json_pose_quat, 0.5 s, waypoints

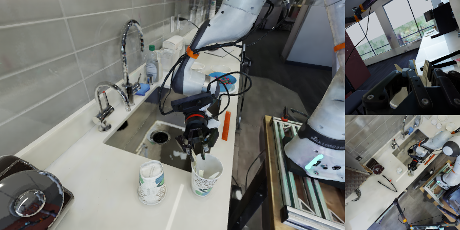R 357 267 148, -28 95 11, 87 30 -40, 26. Camera 326 568 500, 27 -75 -61, -93 -38 5
{"arm": {"position": [0.357, 0.267, 0.148], "rotation": [0.674, -0.502, -0.440, -0.316], "gripper": 0.026}}

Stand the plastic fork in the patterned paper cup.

{"arm": {"position": [0.372, 0.234, 0.150], "rotation": [0.671, -0.503, -0.441, -0.320], "gripper": 0.030}}
